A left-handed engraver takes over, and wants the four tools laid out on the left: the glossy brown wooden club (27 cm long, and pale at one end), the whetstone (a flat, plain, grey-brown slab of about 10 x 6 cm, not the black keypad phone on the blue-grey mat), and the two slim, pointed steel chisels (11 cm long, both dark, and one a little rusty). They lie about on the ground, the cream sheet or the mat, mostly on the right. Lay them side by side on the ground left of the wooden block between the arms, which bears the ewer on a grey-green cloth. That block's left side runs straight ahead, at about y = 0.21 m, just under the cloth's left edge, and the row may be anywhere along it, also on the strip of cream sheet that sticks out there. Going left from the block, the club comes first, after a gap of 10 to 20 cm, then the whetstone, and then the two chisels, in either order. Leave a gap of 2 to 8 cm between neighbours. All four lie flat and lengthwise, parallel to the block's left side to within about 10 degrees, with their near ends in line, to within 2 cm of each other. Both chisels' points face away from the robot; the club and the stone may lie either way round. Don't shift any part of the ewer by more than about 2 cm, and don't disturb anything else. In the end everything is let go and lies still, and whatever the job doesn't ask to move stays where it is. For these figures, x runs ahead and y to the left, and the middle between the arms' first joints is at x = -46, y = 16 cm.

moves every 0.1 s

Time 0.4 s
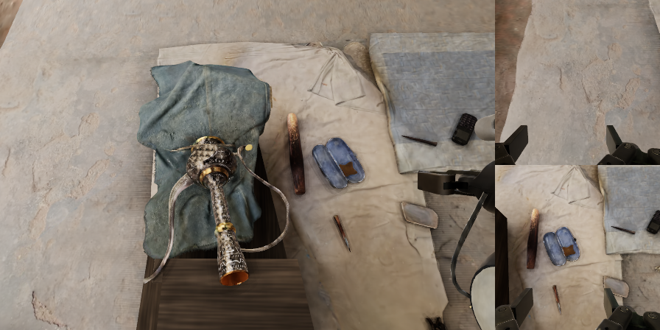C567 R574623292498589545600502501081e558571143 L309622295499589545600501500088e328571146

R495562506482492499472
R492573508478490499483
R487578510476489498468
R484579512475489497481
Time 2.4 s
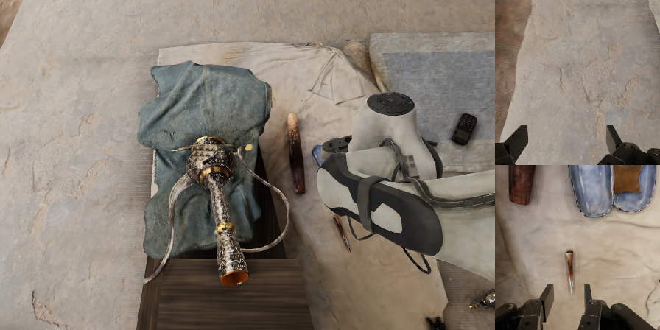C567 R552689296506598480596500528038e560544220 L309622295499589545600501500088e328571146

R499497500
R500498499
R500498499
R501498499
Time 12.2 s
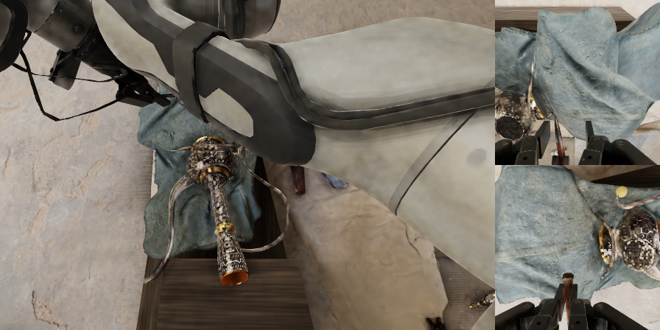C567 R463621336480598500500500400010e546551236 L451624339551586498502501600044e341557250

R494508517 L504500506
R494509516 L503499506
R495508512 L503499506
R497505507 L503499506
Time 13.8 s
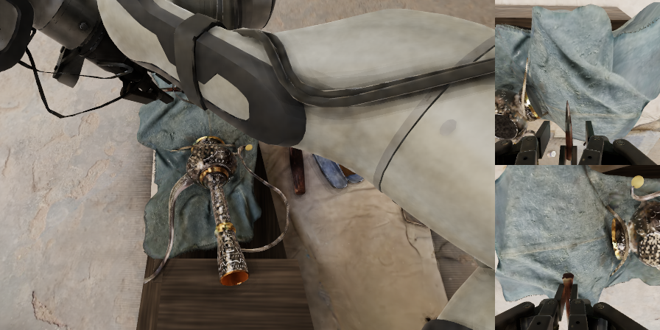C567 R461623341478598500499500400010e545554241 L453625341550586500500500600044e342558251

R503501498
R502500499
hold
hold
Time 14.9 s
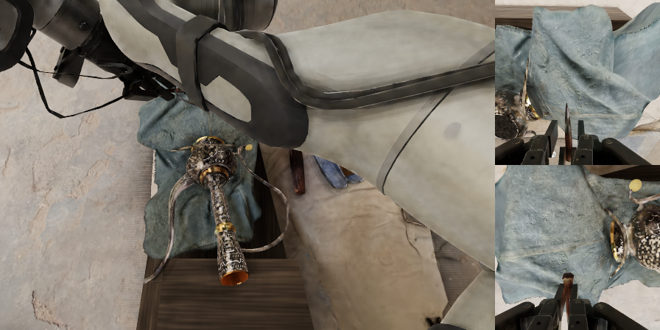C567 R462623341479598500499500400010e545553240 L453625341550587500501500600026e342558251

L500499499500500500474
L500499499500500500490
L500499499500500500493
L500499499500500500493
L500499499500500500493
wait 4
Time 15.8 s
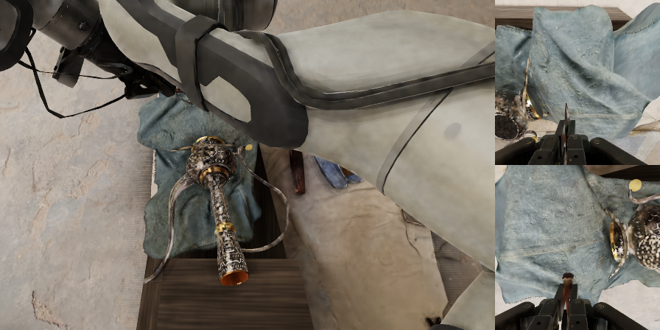C567 R462623341479598500499500400010e545553240 L453625341550587499501500600007e342558251

R499501500500500500514
R499501500500500500513
R499501500500500500513
hold
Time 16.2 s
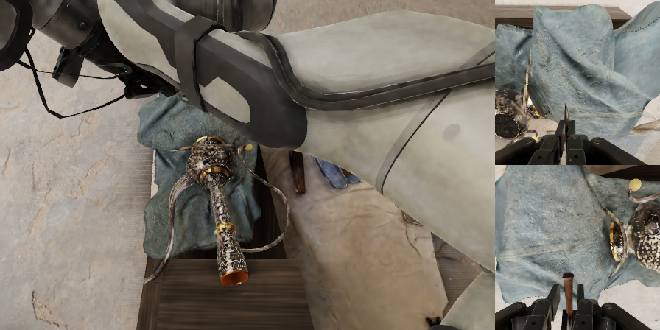C567 R462623340479598500499500400024e545553240 L453624341550587500501500600007e342558251

L499502501
L499503501
L499503501
L499503501
L499503501
L499503501
L499502501
R505495500 L494501501
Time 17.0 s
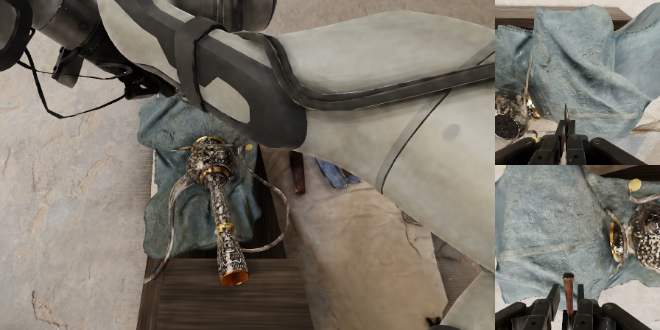C567 R462623340479598500499500400024e545553240 L453624341550587499501500600007e341558251

R510489500 L490500502
R522482498 L479499501
R534475495 L469498500500502500493
R550474489 L453497496500505499493
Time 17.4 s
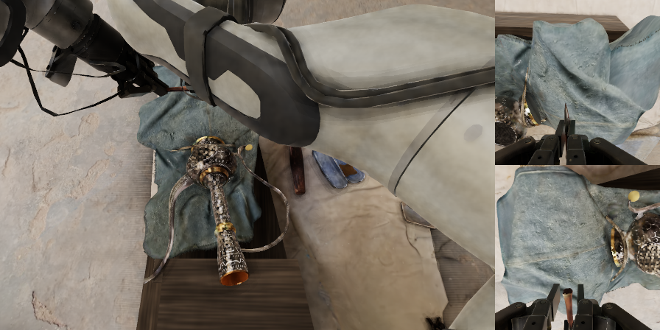C567 R467620342480598501498501400024e547552238 L447626342549587499500501600007e340557250

R562477484499500501500 L441495493501508499493
R571488479499501501500 L426496491501514499493
R574497475 L416498488502520499493
R573505472500502501513 L412500485502527499493
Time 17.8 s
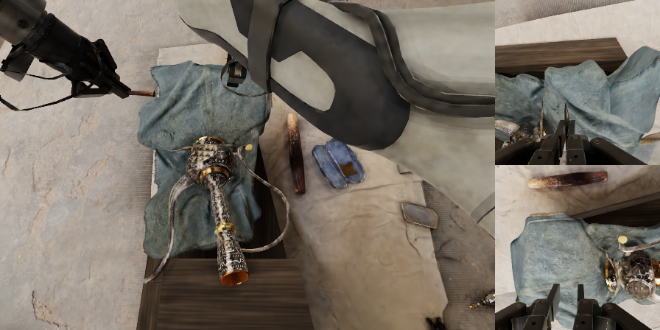C567 R485616341480598501496500400024e551548231 L429626341548587493510502599007e334553245

R571510471500503501513 L412502485502531498493
R568513472501503501521 L415507484501534497493
R566516474501503501510 L420510484501536496493
R564518476502503502518 L425520485501536496493
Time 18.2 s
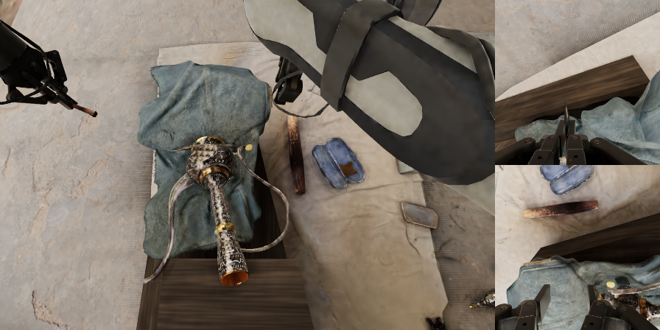C567 R507620335481598500492498400046e556545219 L400628337543588478541503591007e329551242

R564519477502503502510 L427528486501537496493
R563520478503504502519 L432541487501538497493
R562521478503504502509 L436551489501538497493
R561522477503504502517 L444561491500538497493
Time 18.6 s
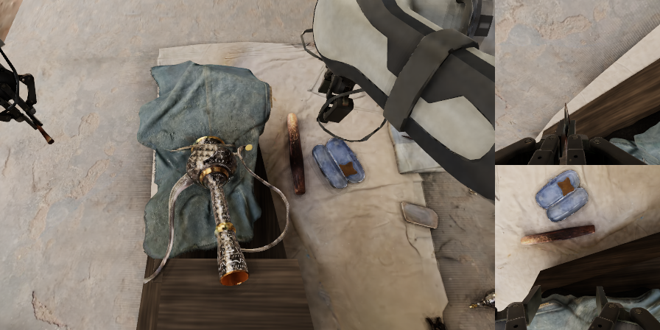C567 R530628330481598500487498401065e560543210 L373640331531587463574502567007e324552245

R560522477503503502509 L449568492500539497493
R559524477503503502513 L455573492499539497493
R558524477503503502505 L459576493499539496493
R556526477503503501505 L464579495500537496493
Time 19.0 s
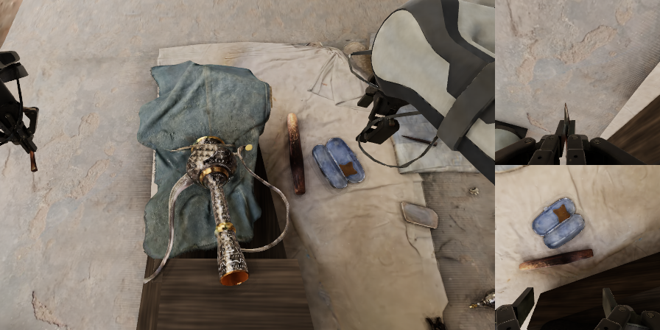C567 R547635325480598501483498401078e561543205 L359659327517587453592503539007e321556251

R555527477503503501500 L468582497501536496493
R554529476503503501500 L473585497501531497493
R555530476503503500500 L478586497501526497493
R555531476503503500500 L485580499500519497493
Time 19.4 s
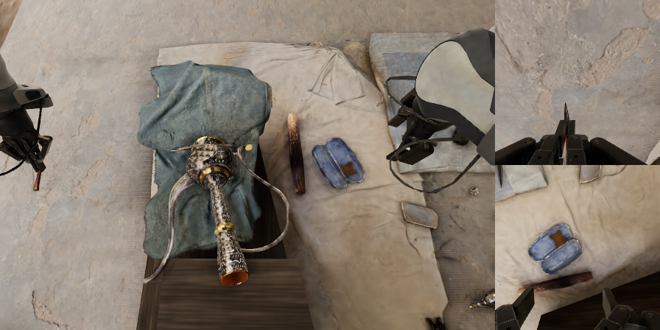C567 R567647318479598502478497403078e563543203 L347687324502586449600502509007e319563261

R554532475503503500500 L489574500500513497493
R553533475503503499500 L494561502501509497493
R553535475503503499500 L497551504501507498493
R552537475502503499500 L500538504501506498493
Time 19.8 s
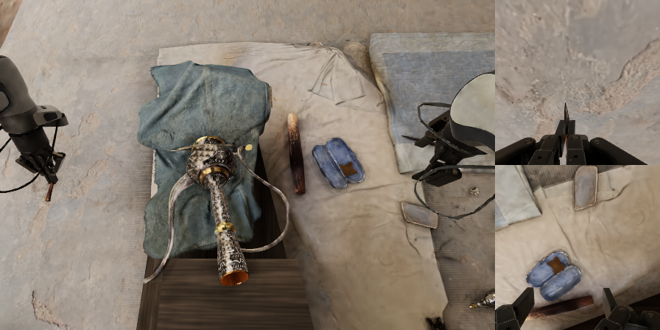C567 R584658311479598504473498404078e565543203 L344705323500586449600501503007e317570268

R552539475502502498500 L501529505501505498493
R551542476501502498500 L503521506502505498493
R550545477501502498500 L503516507502505498493
R549547477 L503513507502505498493
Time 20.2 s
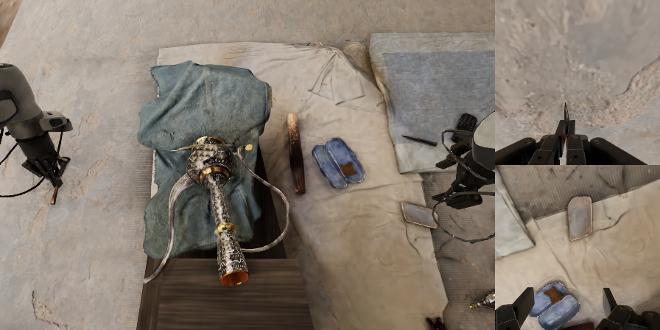C567 R599670303479598506469499405078e567543206 L344710322500586449600501503007e317573270

R548549477500501499500 L503512506501505498493
R543546479 L503511506501504498493
R539543482 L503510506501504499493
R531535487 L503510506501504499493
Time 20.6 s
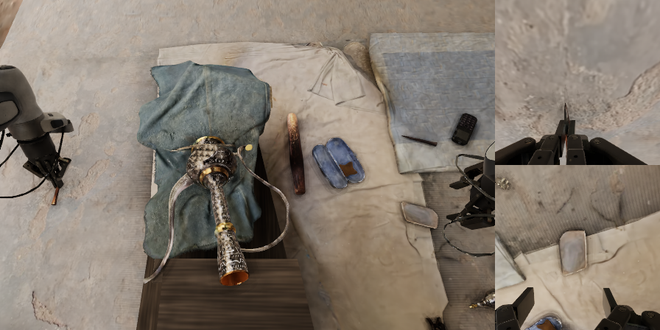C567 R611682296480598505468498405078e571544213 L344712322500586449600501503007e317574271

R525528490502500499500 L504509507501504499493
R516516496 L504508507502504498493
R509507501 L504507507502504498493
R504501503 L504507507501504498493
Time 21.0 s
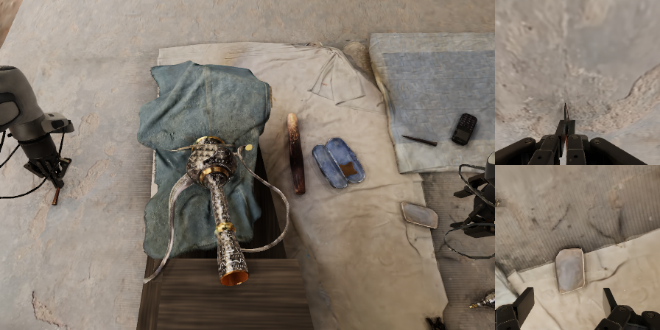C567 R616689293480598505467498406078e574545219 L344712323500586449600501502007e317574271

R503499504 L503507506501504498493
R502499504 L503506505501504499493
R502499503 L502505504
R501499502 L502502503
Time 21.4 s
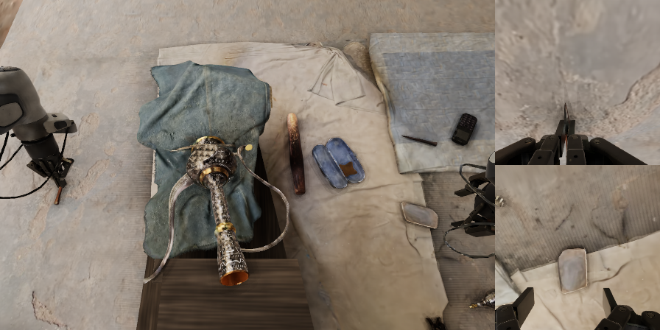C567 R617689294480598507467500406078e574545219 L345714323500586450600500499007e318575272

hold
hold
L498499500
L498499499
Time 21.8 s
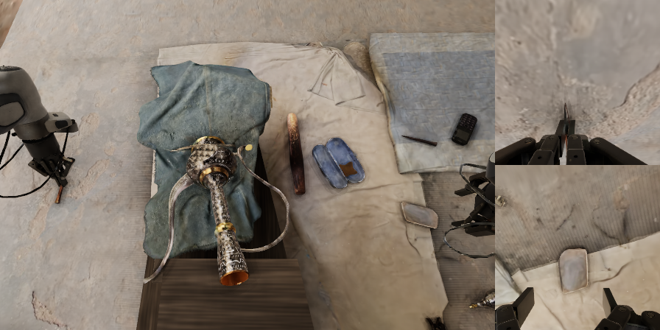C567 R617689294481598507468500405078e574545219 L345714324499587450600500499007e318575272

L499499498
L500499498
L500499498
L500499498
L500499498
L500499498
L500499498500500500516
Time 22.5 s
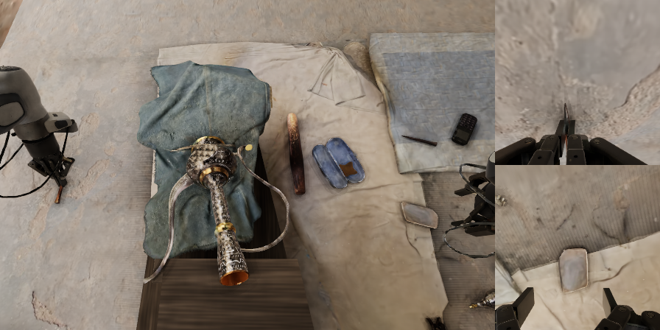C567 R617689294481598507468500405078e574545219 L345714324499587450600500499007e318575272

L500499498500500500516
L500499498500500500516
L500499498500500500505
L500499498
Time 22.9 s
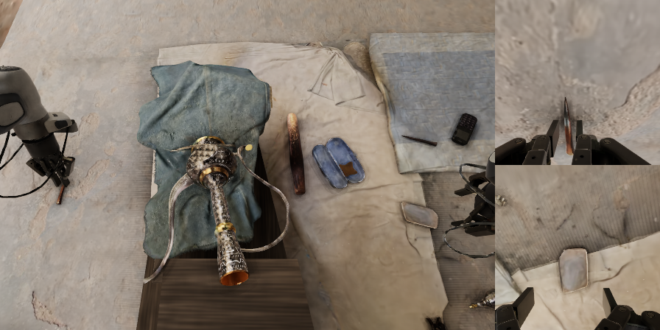C567 R617689294481598507468500405078e574545219 L345714324499587450600500499023e318575272

L500499498
hold
hold
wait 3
R499509501 L500494501
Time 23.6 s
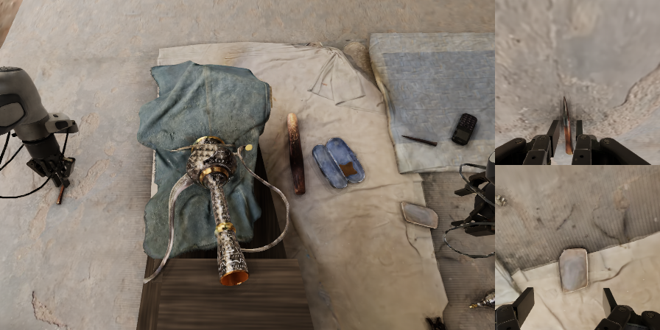C567 R617689294480598507467500405078e574545220 L345714324499587450600500498023e318575272

R497519502 L499490501
R494538503 L499481502500499500509
R491556503 L499474502499499500509
R491561502497498500500 L500465503500499500513
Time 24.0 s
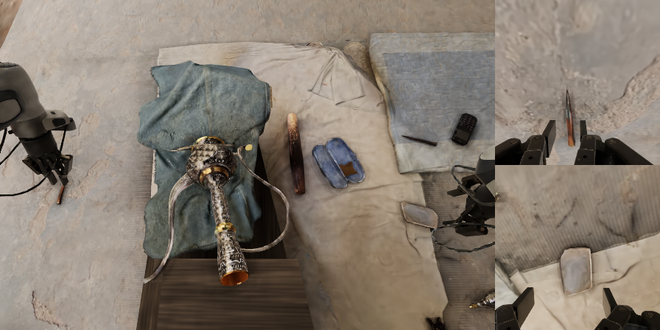C567 R615697295479597510466502406078e575547225 L344710324498587450600501498031e319573270

R492559502496497499500 L501459504502499499505
R495547503497498499500 L503456506504499498500
R498535506 L504455505505498497500
R499524506 L504455503505498497500
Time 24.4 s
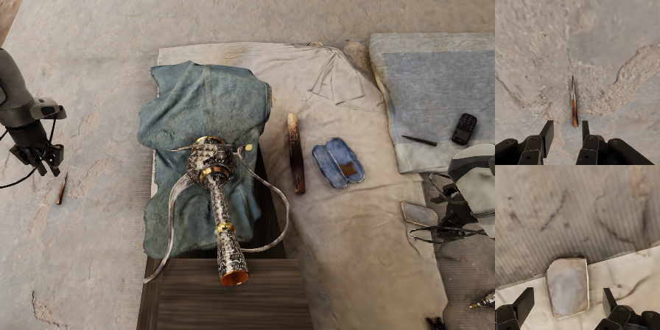C567 R612710295480598507466500406078e577552238 L344698328497589454600502497036e320567265

R501518505 L504455501505498497500
R501513504 L504459501505498497500
R502511503 L505463501505498496500
R502509502 L505470500504499496500
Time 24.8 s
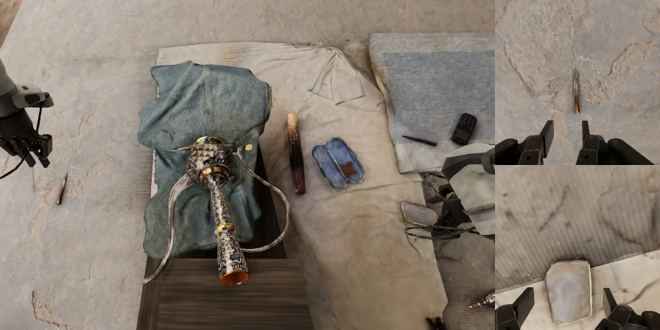C567 R611713296480598507466500406078e578553241 L344686329496592460600503498036e321560258

R502509501 L505476500502499496500
R502508501 L505485499501499496500
R502508501 L505492498499498496500
R502507501 L506497498499498496500
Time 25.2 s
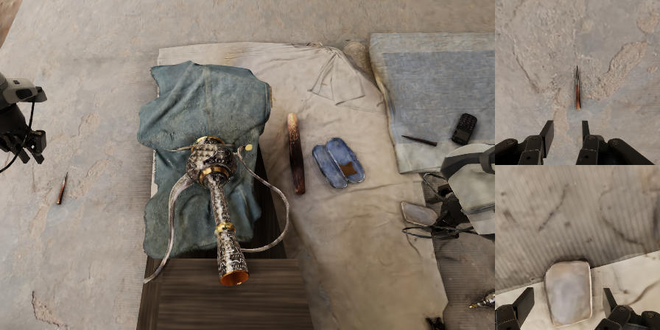C567 R611714296480598507466500406078e578554242 L343682330496593462600503497036e322558254

R503506501 L506499498499498496500
R503506501 L506499498499498496500
R503506501 L507498499499498496500
R502506501 L505498500499499497500
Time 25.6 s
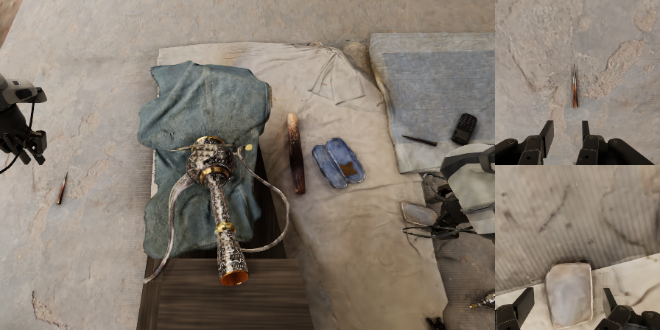C567 R612714296480598507467500406078e578554242 L344682329498592462600501498036e321558254

R501504501 L503498501
R501502501 L502498501
R500500500 L501498501
L501499501
